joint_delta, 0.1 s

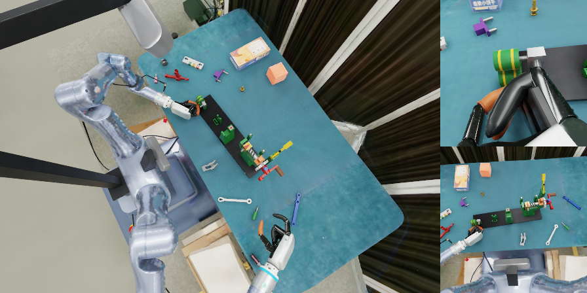R joints -28 -78 102 -91 146 50 -201, 302 -358 301, 10 100 0, 100 -10 0, 38, tips -38 91 118, -59 124 141, -43 77 79, -57 76 66, -73 78 56. L joints -27 -100 22 -47 109 86 84, 331 237 23, 80 15 -59, 10 -99 -12, 0, tips 9 99 108, 34 109 136, 30 83 80, 44 81 69, 59 84 56. Camera 197 -224 1051, 12 20 -97, 87 -50 0

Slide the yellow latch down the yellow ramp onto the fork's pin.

R500500500500500500500504t500500500i500500500 L498498496511496498491500t500500500
